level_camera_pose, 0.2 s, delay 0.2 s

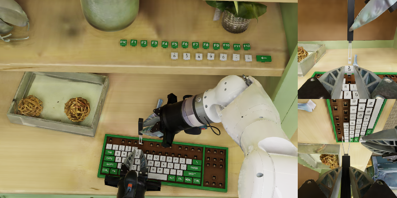R -1 1028 553, -72 68 10, -13 0 -99, 15. L -13 1106 504, 12 16 98, 99 -1 -12, 15. Camera 1196, 1 85 53, 100 -2 0
R500757388428568510487500401015 L497777376512516598599499488015

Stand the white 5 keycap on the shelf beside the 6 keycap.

R499759388428568510487500401000 L495764373513513598599500487000
